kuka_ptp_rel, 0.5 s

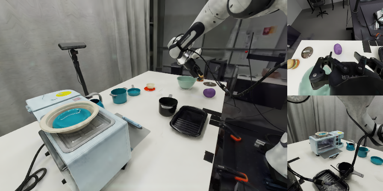R joints -25 38 -12 -87 -25 93 -29, 390 -432 154, -69 -15 -71, -8 99 -14, 88. Camera 287 492 443, 49 -74 -45, -84 -54 -3

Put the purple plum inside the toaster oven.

PTP_REL {A1 -0.46, A2 0.96, A3 -0.33, A4 -2.88, A5 -0.29, A6 3.76, A7 1.11}
